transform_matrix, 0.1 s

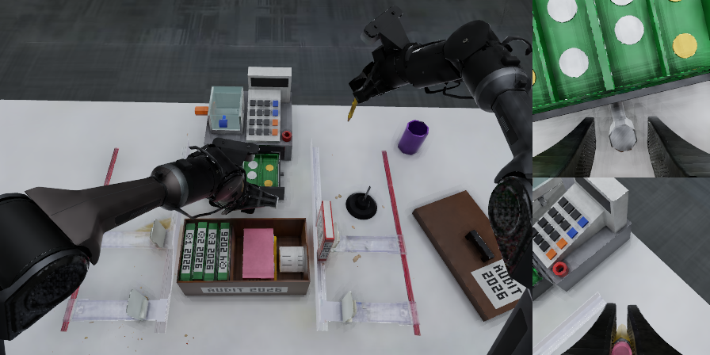R 523 -210 212, 44 45 -77, 72 -70 0, 7. L 372 14 45, 32 -8 -94, -24 -97 1, 35. Camera 13 -38 692, 54 0 -84, 0 -100 0
right matrix: 0.540 0.718 0.440 0.523 0.555 -0.696 0.454 -0.210 0.633 0.000 -0.774 0.212; gripper: 0.007
left matrix: 0.919 -0.237 0.317 0.372 -0.222 -0.972 -0.082 0.014 0.327 0.005 -0.945 0.045; gripper: 0.035

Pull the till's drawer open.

right matrix: 0.564 0.678 0.472 0.522 0.516 -0.735 0.440 -0.246 0.645 -0.005 -0.764 0.208; gripper: 0.000
left matrix: 0.918 -0.238 0.317 0.373 -0.224 -0.971 -0.082 0.014 0.328 0.004 -0.945 0.045; gripper: 0.036
